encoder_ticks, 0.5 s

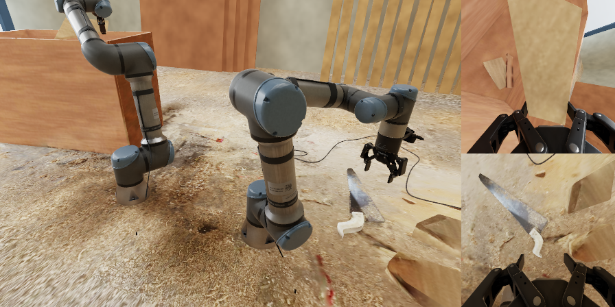R joints -131 -77 -114 -79 90 -6, 207 -662 241, 0 0 -100, -59 -81 0, 87. L joints -30 -102 -49 -75 80 -80, 500 805 660, 50 50 -71, 50 50 71, 81. Camera -758 -504 791, 80 34 -48, 39 -92 0
553,1169,751,1153,3074,1984,87,1706,891,1492,1190,2953,1143,81

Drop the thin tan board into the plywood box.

553,1169,751,1153,3074,1984,87,1711,884,1565,1124,2950,1147,88
